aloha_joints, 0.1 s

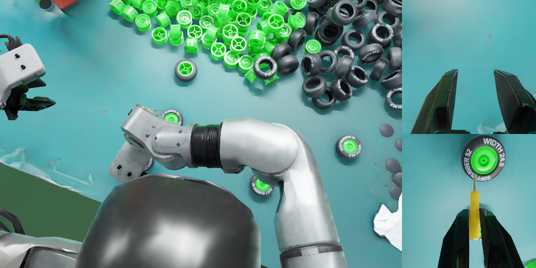R joints -101 0 89 14 0 29 70, 207 107 69, 4 5 -100, 44 90 6, 9. L joints -13 84 6 6 -24 33 -72, 250 313 126, 30 -35 -89, -76 -65 0, 35. Camera 99 -1 723, 21 4 -98, 18 -98 0
[-0.218, 1.461, 0.100, 0.110, -0.414, 0.582, -1.256, 0.43, -1.764, 0.003, 1.550, 0.244, -0.006, 0.512, 1.218, 0.11]

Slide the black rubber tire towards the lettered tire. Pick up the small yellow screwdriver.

[-0.218, 1.461, 0.100, 0.110, -0.414, 0.582, -1.256, 0.42, -1.666, -0.145, 1.486, 0.191, 0.064, 0.342, 1.211, 0.00]
